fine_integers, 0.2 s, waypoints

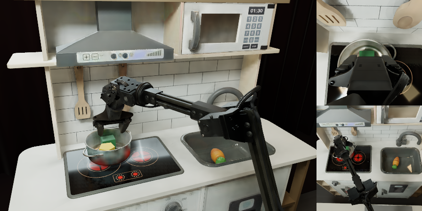R 429 171 79, 47 4 -88, -2 -100 -5, 46. Camera -182 318 407, 84 -39 -39, -41 -91 2
42870,17135,7872,-30031,423,-7473,4635

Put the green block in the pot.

41792,12822,10415,-29877,1962,-8175,4978
